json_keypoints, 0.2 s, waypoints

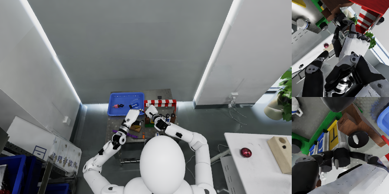R 536 -7 137, 29 -21 -93, 77 63 10, 28, tips -5 113 211, -5 157 204, -15 117 145, -33 120 143, -51 125 142. L 487 68 214, 16 -91 -39, 79 -12 60, 49, tips 86 91 178, 89 168 183, 74 120 126, 90 121 117, 107 125 111. Camera -59 52 1117, 62 -1 -78, -1 -100 0
{"right": {"points": [500.8, 18.6, 249.3, 517.6, -21.7, 135.0, 554.5, 8.7, 139.8], "thumb": [-5.2, 112.7, 211.2], "index": [-5.0, 157.4, 204.3], "middle": [-15.4, 116.6, 145.2], "ring": [-33.1, 120.2, 143.4], "little": [-50.7, 124.5, 142.3]}, "left": {"points": [468.2, 176.4, 261.6, 514.8, 63.6, 235.2, 460.0, 72.1, 193.4], "thumb": [86.3, 90.8, 177.7], "index": [88.6, 168.4, 183.4], "middle": [74.3, 120.1, 126.2], "ring": [89.8, 120.7, 117.3], "little": [107.4, 124.7, 110.8]}}

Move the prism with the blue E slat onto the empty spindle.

{"right": {"points": [503.1, 24.6, 241.4, 525.4, -10.1, 128.3, 542.0, 1.0, 129.9], "thumb": [-5.1, 112.0, 211.4]}, "left": {"points": [468.3, 176.4, 261.7, 517.5, 63.1, 237.4, 457.3, 72.4, 191.5], "thumb": [86.3, 91.3, 177.7], "index": [88.6, 168.0, 183.3]}}
